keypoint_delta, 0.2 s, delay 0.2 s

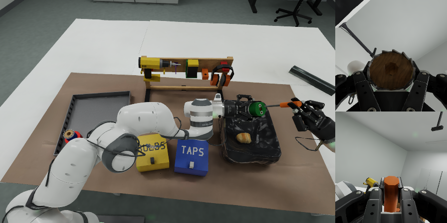R 452 490 387, -74 -35 57, 67 -29 68, 21. L 421 647 475, 99 -12 -9, 0 -59 81, 66. Camera 866, -1 81 58, 100 1 0

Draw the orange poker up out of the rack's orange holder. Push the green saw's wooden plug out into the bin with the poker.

R495516510515484511487496482 L500500500500524467500476533
